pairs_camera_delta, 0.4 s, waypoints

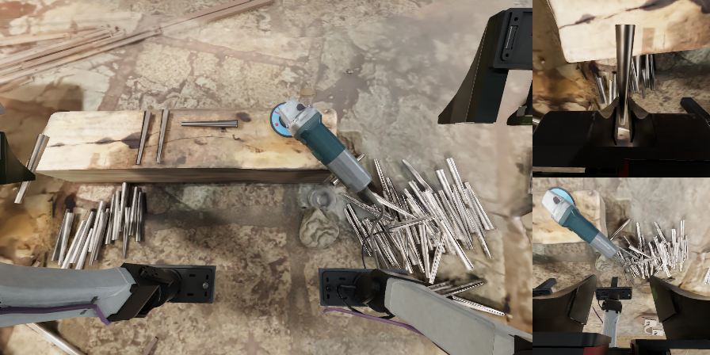R 286 -83 278, 3 -22 98, 100 3 -2, 87. L -528 -7 462, 3 -7 100, 100 9 -3, 13. Camera 703, 0 -27 -96

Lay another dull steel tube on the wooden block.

R: position x=+0 y=+0 z=+0 | L: position x=+120 y=-87 z=+52 rotation rx=-1.0 ry=-0.8 rz=-4.6 grip=-13
